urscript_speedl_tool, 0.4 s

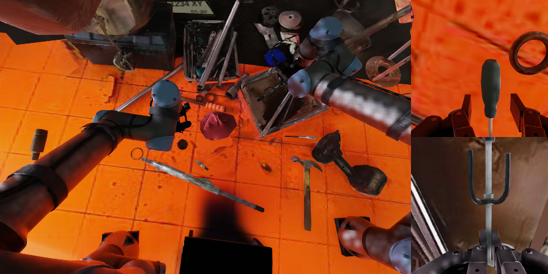R 387 716 444, 0 100 0, -60 0 80, 7. L -115 716 272, -7 98 16, -92 0 -39, 46. Camera 755, 3 97 23, 100 -3 0

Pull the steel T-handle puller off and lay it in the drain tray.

speedl(in_tool([0.000, 0.000, 0.032, 0.00, 0.00, 0.00]), a=5) # right
rq_move(255) # right
speedl(in_tool([0.005, 0.002, 0.034, 0.00, 0.00, 0.00]), a=5) # left
rq_move(122) # left
